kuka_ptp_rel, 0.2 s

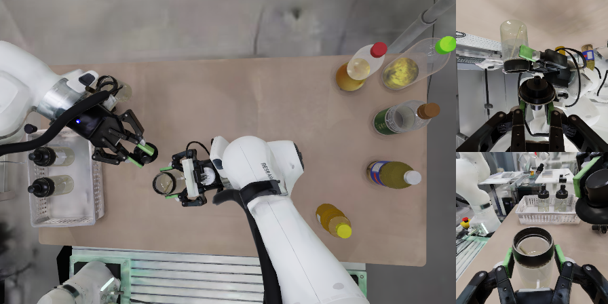R joints 18 8 12 -133 94 114 -138, 379 51 142, -20 95 -24, 98 21 0, 62. L joints -2 15 -13 -101 -52 83 -44, 449 71 238, -57 -69 -45, 72 -68 13, 27. Camera 449 -206 852, 1 14 -99, 0 -99 -14

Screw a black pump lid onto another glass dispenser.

R: GRIP(22.6)
L: PTP_REL {A1 1.29, A2 0.32, A3 -0.05, A4 -3.12, A5 -5.53, A6 -3.10, A7 0.10}
L: GRIP(0.3)
